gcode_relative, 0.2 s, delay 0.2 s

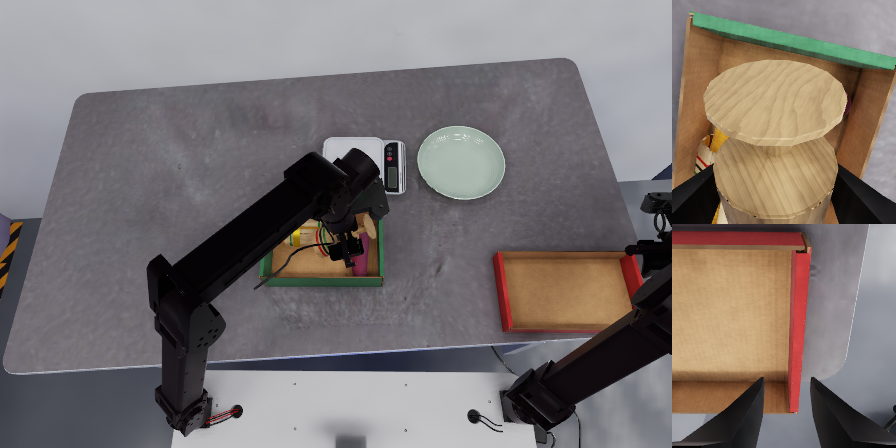R 221 -572 98, -25 2 -97, -3 -100 -1, 27. L 311 4 130, 7 -12 -99, -99 -16 -5, 57. Camera 0 -14 878, 41 4 -91, -2 -100 -5

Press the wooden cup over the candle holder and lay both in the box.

T1 G91 G1 X-0.6 Y-0.4 Z0.0 A0.0 B0.0 C0.0 S29.7
T2 G91 G1 X-5.9 Y26.3 Z-6.2 A6.2 B3.5 C-3.5 S46.1
